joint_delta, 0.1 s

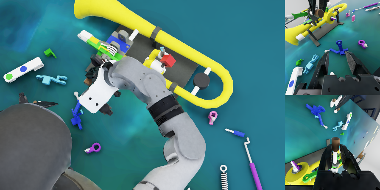R joints -77 -29 55 13 -16 -27 58, 285 77 139, 6 63 -77, 11 76 63, 18. L joints 37 66 -6 -33 -22 -9 -10, 183 134 74, 67 -59 -44, -73 -64 -24, 41. Camera 6 -175 949, 33 14 -93, 40 -92 0

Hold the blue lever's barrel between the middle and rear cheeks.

R500500500500500500500482 L502504487479443551497501
